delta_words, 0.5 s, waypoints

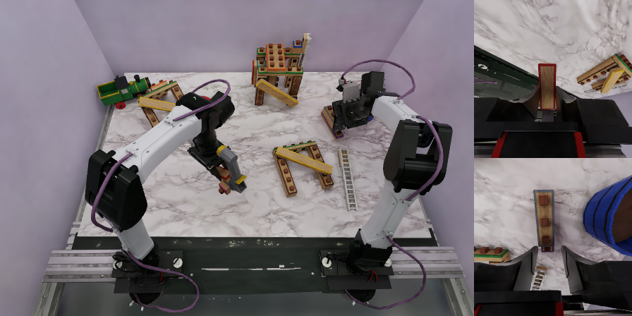R 387 797 574, -14 87 48, 96 0 28, 53. L -42 705 338, 8 99 -7, 71 -1 71, 31. Camera 848, 0 88 48, 100 0 0

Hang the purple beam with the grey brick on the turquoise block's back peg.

R left 5 down 23 away 4 tipnear 1 open 1 L right 0 close 31
